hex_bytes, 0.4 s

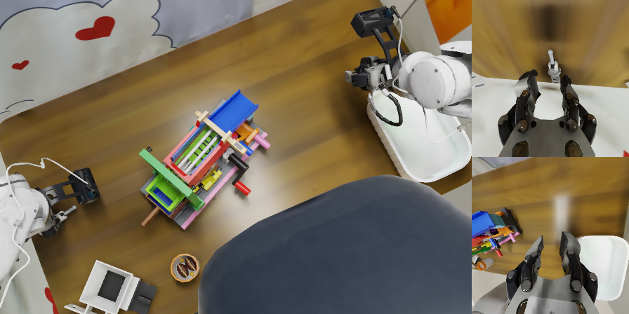R 244 850 361, -36 84 40, 91 22 36, 33. L -400 971 86, -13 99 6, 42 11 -90, 42. Camera 1030, 0 98 21, 100 0 0

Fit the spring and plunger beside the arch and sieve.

800800800800800800B957578308587156E7735A4E
